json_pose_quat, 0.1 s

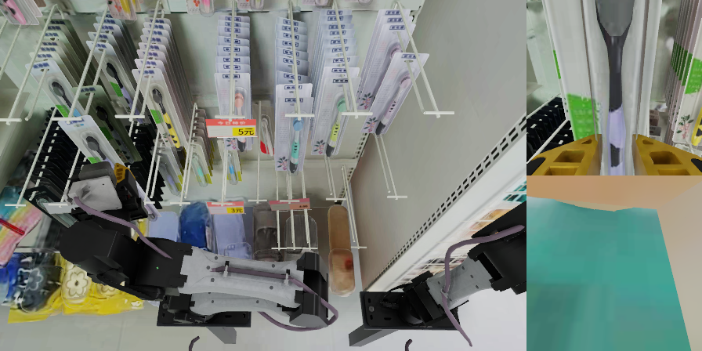R 270 -508 789, 83 -1 -56, -3 -100 -2, 94. L 169 360 819, 97 23 -1, 23 -97 0, 18. Camera -151 80 1371, 49 2 -87, 1 -100 -2
{"right": {"position": [0.270, -0.508, 0.789], "rotation": [0.002, -0.884, 0.015, -0.467], "gripper": 0.094}, "left": {"position": [0.169, 0.360, 0.819], "rotation": [0.083, -0.706, -0.083, -0.698], "gripper": 0.018}}

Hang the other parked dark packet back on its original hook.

{"left": {"position": [0.169, 0.358, 0.821], "rotation": [0.083, -0.707, -0.082, -0.698], "gripper": 0.000}}
